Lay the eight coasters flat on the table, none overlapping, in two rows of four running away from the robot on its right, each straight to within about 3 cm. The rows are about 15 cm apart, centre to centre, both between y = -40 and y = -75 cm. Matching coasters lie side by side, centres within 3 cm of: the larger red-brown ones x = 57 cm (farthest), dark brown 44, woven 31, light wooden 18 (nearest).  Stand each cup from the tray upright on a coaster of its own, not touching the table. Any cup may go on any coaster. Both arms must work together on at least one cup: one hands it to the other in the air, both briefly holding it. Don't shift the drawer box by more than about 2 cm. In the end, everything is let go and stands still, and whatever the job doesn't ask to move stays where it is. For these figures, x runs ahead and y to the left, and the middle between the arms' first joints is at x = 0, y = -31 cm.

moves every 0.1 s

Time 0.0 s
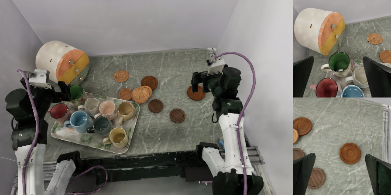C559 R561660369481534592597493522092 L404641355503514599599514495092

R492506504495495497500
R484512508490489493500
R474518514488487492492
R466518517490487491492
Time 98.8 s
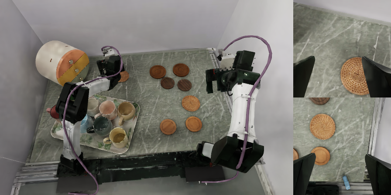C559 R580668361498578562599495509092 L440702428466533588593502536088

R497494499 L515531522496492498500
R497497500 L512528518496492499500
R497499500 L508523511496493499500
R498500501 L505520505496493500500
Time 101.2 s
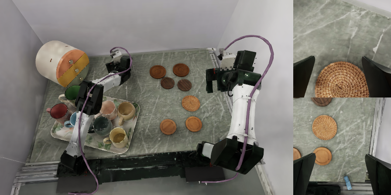C559 R579666361497577563599496509092 L445719437455541579587502549088

hold
L501506500
L502513502
L502518502499501500500
L501520502
L500517503499501500500
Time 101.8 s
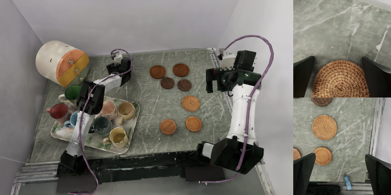C559 R579666361497577563599496509092 L445723437454541579587502550087

L500518501497502500500
L499523499495502501500
L498528496494503502500
L497532494492503503500
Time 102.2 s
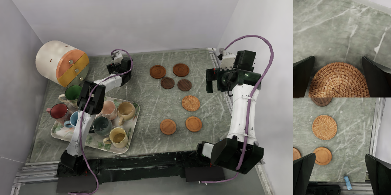C559 R579666361497577563599496509092 L445723438454540579587501550087

L496537492491503503500
L496537491490503503500
L496537490489504504500
L508532481490504503500
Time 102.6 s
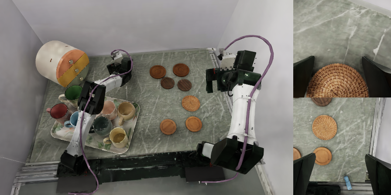C559 R579666361497577563599496509092 L446723439454539580586499551087

L520527472491505503500
L519528472491505503500
L525528465491502503500
L529527462490499502500
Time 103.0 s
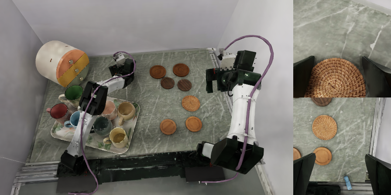C559 R579666361497577563599496509092 L449723436451536579585499553087

L533527458489498501500
L536526456489498500500
L535528457489499501500
L531528460490499501500
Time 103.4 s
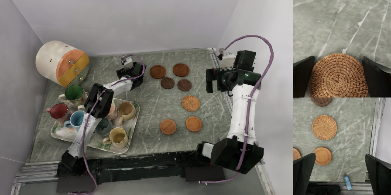C559 R579666361497577563599496509092 L462723428450538578584499555087

L528528463491499501500
L527529464491500501500
L529529464491501501500
L531530464491503501500
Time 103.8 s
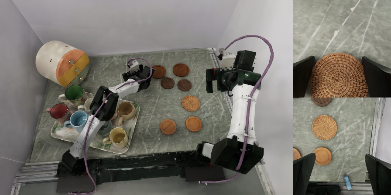C559 R579666361497577563599496509092 L471723422449538577583498556087

L533530463490505501500
L534530462490507502500
L534531462490509502500
L535532462490510502500
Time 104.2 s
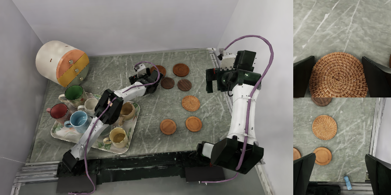C559 R579666361497577563599496509092 L481723415452538579585498553087

L535532463489512502500
L534533463489514502500
L534534463489516503500
L534534461488517503500
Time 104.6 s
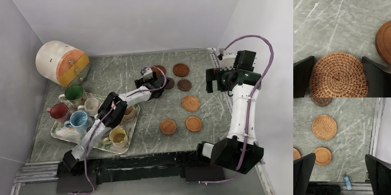C559 R579666361497577563599496509092 L490723410456535582588497548087

L538534456487521503500
L544534451485524503500
L546535447485526503500
L545535448484527503500
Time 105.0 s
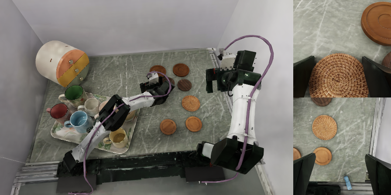C559 R579666361497577563599496509092 L500723402465534587593498537088

L540535448485526503500
L538535447484525503500
L529535456485521503500
L527536455485521504500
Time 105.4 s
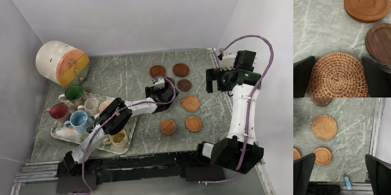C559 R579666361497577563599496509092 L508723395477535591597499525088

L523537456485520504500
L521537455485519505500
L519537460485518504500
L517537461486517505500
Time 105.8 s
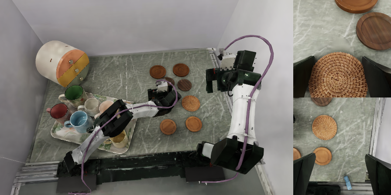C559 R579666361497577563599496509092 L513723390483536592598499519088

L513538463486515505500
L512538464486515505500
L512538463485514505500
L511539462485514505500
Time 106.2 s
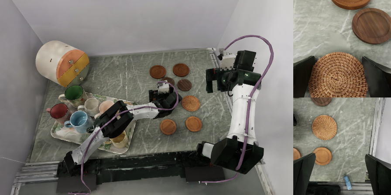C559 R579666361497577563599496509092 L515723388486536592599499516088

L511539462485514505500
L510538462486514505500
L509538464486513505500
L507539466486513505500
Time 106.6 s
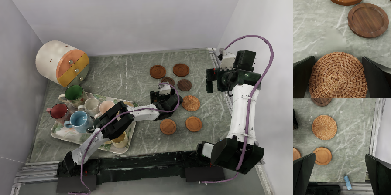C559 R579666361497577563599496509092 L517723385488536593599499513088

L505538469486512506500
L504539471486511506500
L504539472486511506500
L500500500500500500500
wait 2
L501502498
L501502498
L501502498
L501502498
L501502498
L501502498
L501502498
L501502498
L501502498
L501502498
L501502498
L501502498
L501502499
L501502499
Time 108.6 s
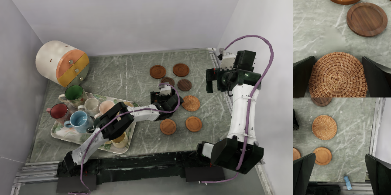C559 R579666361497577563599496509092 L517723385489536593599499512088

L501502499
L501502499
L500502499
hold
L502502492
L504503486
L507504479499501501500
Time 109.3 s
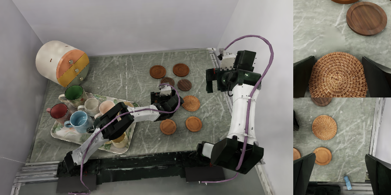C559 R579666361497577563599496509092 L517723384489536593599499512088

L508505475
L508506474
L506507475498501502500
L502507483498500502500
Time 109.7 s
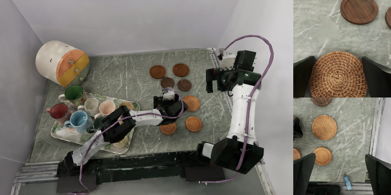C559 R579666361497577563599496509092 L521723377490535593599498511088

L499507490498500502500
L496496499
L495485505499499501500
L494471507499498501500
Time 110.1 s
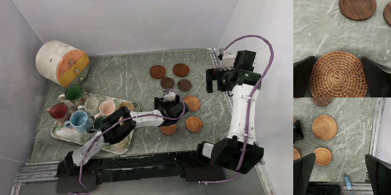C559 R579666361497577563599496509092 L522723375490537592599499511088

L493456510499497500500
R491508509497499500500 L484447509498496500500
R482515519495498501500 L475438509499494498500
R475522527493497501500 L469429508501493496500
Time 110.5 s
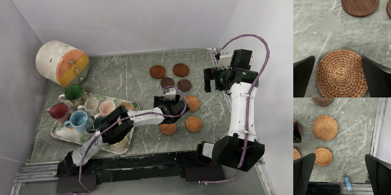C559 R578668363497578562599496511092 L521720373489543590599505509088

R479518523495499501500 L473434511503493494500
R481517523496501500489 L464444510504493495500
R481515524498502500489 L456458507503493497500
R476518529498501500492 L448467504502494499500
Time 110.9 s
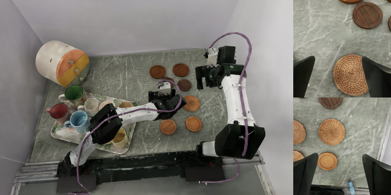C559 R569675371493583556599497516082 L512707372487545588599503513088

R480516524 L459467507503494497500
R481516524498502500492 L460463509505494495500
R481514525499502500492 L459461509505494494500
R476517530498501500494 L451464506505494495500
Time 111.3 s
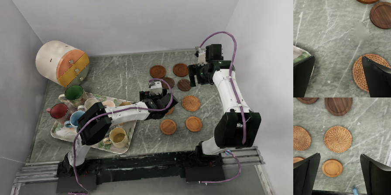C559 R562681378492585553598498517074 L500704370484547587599505515088

R479516524 L461465508505495494500
R479517524498501500492 L462464509506495493500
R479516524498501500492 L461466509506495494500
R475517529498501500494 L453469506505495496500
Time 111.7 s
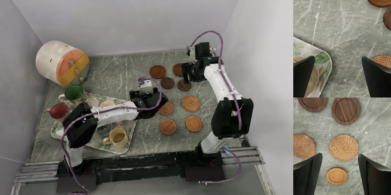C559 R556686384492586550598499519066 L490700369483548586598503518088

R479516524 L461470508506496496500
R479518522497501500493 L461468508506496495500
R479517522497501500493 L460469507506496496500
R474518528498500500494 L453471505505496497500
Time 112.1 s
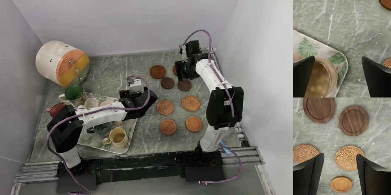C559 R548692393491588547598499520059 L477696367481550585598502520088

R478517521 L460472507505496497500
R478520519497500500492 L459472506505496497500
R479519519496500499492 L459473505505497497500
R476519525496500499494 L451476503504496499500
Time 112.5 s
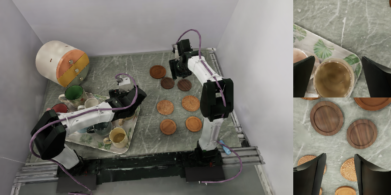C559 R540698401490588546598500522051 L466692366480551584598501522088

R480518517496500499500 L458477505505496499500
R482523511494500499494 L459475505505496498500
R484524508493500499495 L457478503504497500500
R482525513494500499500 L450480501503497500500
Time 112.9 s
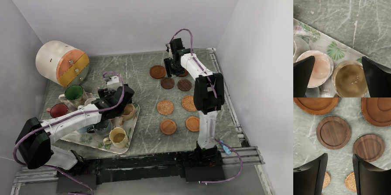C559 R534704408489589544597500524046 L454688365479551583597499524088

R485523507494500499500 L457480502504497500500
R488526500492500499500 L457480501504497501500
R491527497492500499500 L457482500503498502500
R492529500492499499500 L450484498501497502500
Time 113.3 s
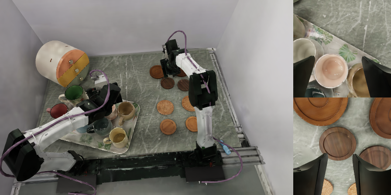C559 R530711412489591541597501525046 L443684364479552583596498526088

R493526497493499499500 L456485499502497502500
R493518494494499500500 L457484499502498502500
R495509492495499500500 L457486498502499503500
R495502493497500500500 L451487497500498503500
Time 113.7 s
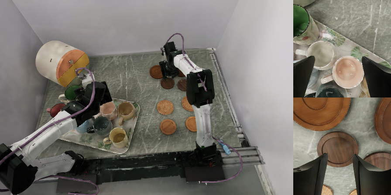C559 R530716413489592538597501525046 L431680362477553582596497529088

R496501493 L457487498501498503500
R496502492497500500500 L459486498502499503500
R496502492497500500500 L459488497501500503500
R496503492497500500500 L452488496501499503500
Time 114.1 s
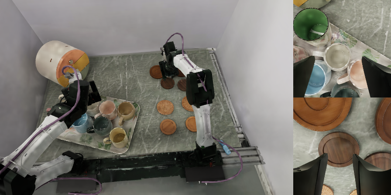C559 R529716413489592538597501525046 L419677361475554580595497531088

R498502493497500500500 L459488498502499503500
R500502494 L462487497502500503504
R501502496 L462488497501501503500
R501501498 L455487497500500503500
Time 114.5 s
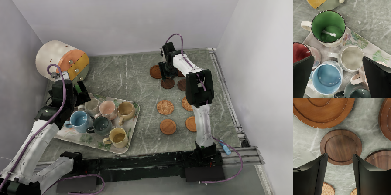C559 R529716411489593536597501525046 L407676358474556578594497534090

R501501499 L461485499502499503500
L464480500503501504500
L464475502505502504500
L456469502506501503500
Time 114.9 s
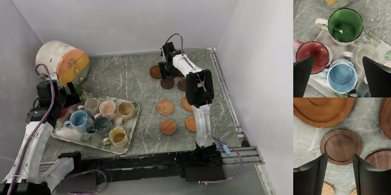C559 R529717411489593536597501525046 L396676356472561574593498537091

L463470503507500504500
L466470503507502504500
L467473504506504505500
L460473503505502505500
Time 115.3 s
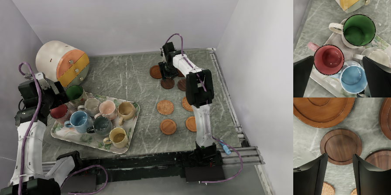C559 R529717411489593536597501525046 L385672354471561574592496539091

L462474504505501505500
L470476505504502506500
L475478505504502506500
L475478504504500506500
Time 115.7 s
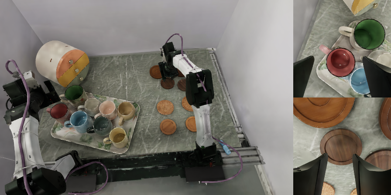C559 R529717411489593536597501525046 L377670353471562573592496540091

L475479503504499506500
L477480503504499506500
L479480504504499506500
L480481504504499506500
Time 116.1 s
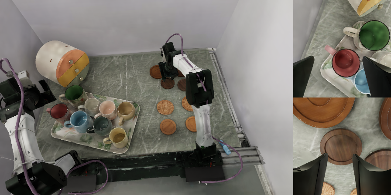C559 R529717411489593536597501525046 L373669353471564571591496541091

L480481504504498507500
L480481503504498507500
L481481503504498507500
L482481503505499507500
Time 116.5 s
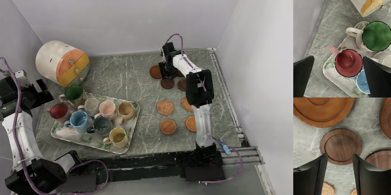C559 R529717411490593536597501525046 L371668352470565570591496542091

L485482504505499507500
L487483504506499507500
L488483505506499507500
L487483505506499507500
L488483505506499507500
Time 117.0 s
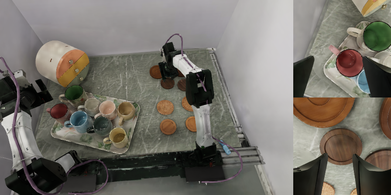C559 R529717411490593536597501525046 L370668352470565570591497542091

L488483505506499507500
L490484505506499506500
L493487504504500505500
L496491502503500503500
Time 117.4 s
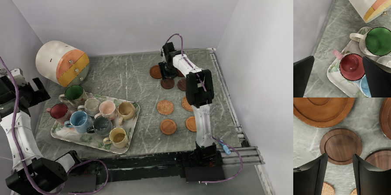C559 R529717411490593536597501525046 L368665353467560572591499542091

L498495500
hold
hold
L501502499
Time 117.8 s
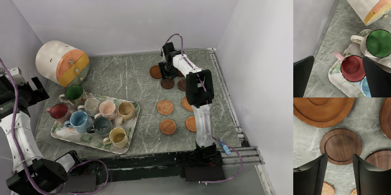C559 R529717411490593536597501525046 L367663353466559573591500542091

L501503499
L501503499
L501503499
L501503499
L501503499
L501503499
L501503499
L501503499
L501503499
L501503499
L501503499
R500506499 L502503499
R501513500 L502503499
R501519499499500500500 L502503500
R501519499498500500500 L502503500
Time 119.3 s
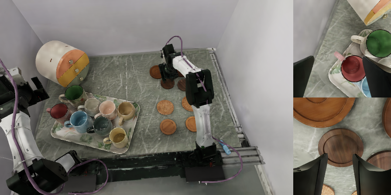C559 R529720410490593535597501525046 L367663353466559573591500542091

R500520500 L501503500
R500523498497499499500 L501503499
R500525496496499499500 L501502499
R500524496496500499500 L501502500
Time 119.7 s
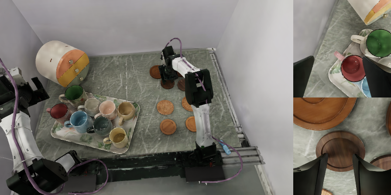C559 R529723410490593534597501525046 L367664353466559573591500542091

R501522496496500499500
R501521496496500499500
R491519486495498500512
R481518478495496500512
